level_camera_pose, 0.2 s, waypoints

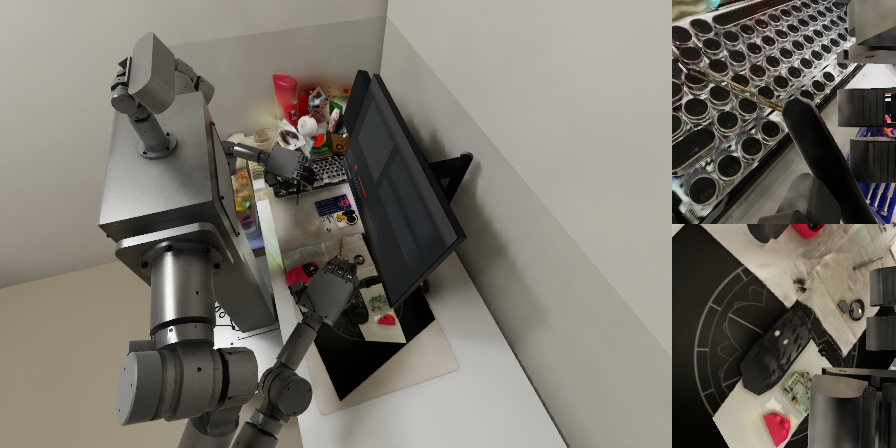R -18 833 363, -1 96 28, -86 14 -50, 61, tips -61 -57 143, -75 -127 142, -51 -144 139, -6 -90 63. L -129 895 793, 10 99 13, 99 -11 9, 17, tips -57 93 117, -58 118 115, -30 131 118, -11 105 32. Camera 973, 0 82 57, 100 0 0
R496708341499596528414514450061t500500500i500500500m500500500r500500500 L468724448510599513599489509017t500500500i500500500m500500500r500500500

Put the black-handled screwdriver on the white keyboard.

R496708341499596529414514450062r500500501 L469723451509599513598489514016t500499501
